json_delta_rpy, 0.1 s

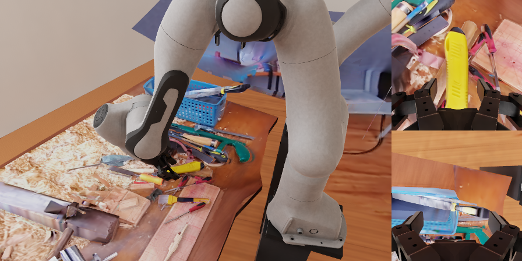R 326 -227 300, -2 0 -100, -100 0 2, 85. L 388 195 43, -44 -36 -82, -52 85 -9, 54. Camera 86 837 808, 25 -72 -65, -94 -33 0

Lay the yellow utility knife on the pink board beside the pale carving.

{"left": {"rotation": {"roll": 0.2, "pitch": -0.1, "yaw": 0.0}, "grip": 0.17}}
